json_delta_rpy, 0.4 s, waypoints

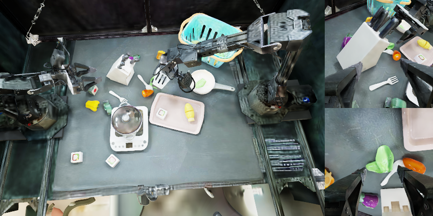R 129 -30 45, 14 20 -97, -85 52 -1, 51. L 115 216 144, 36 -87 -34, -83 -47 31, 62. Camera -300 -20 808, 36 -2 -93, -7 -100 -1

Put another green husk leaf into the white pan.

{"right": {"position": {"x": 1.5, "y": 5.9, "z": 1.1}, "rotation": {"roll": 0.1, "pitch": 0.0, "yaw": 1.0}, "grip": 0.83}, "left": {"position": {"x": 0.1, "y": -0.2, "z": 0.3}, "rotation": {"roll": 0.0, "pitch": -0.1, "yaw": 0.0}}}
